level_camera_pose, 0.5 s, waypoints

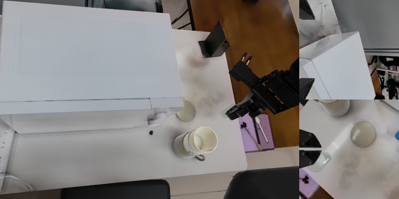R 491 714 225, 0 100 -2, 70 1 71, 7. L -230 506 143, 29 57 77, 94 -1 -35, 108. Camera 849, 26 91 32, 96 -27 0
R623678306500600498570501571007 L442627286529557577594499465108

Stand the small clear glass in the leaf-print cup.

R622663308500600500570500571000
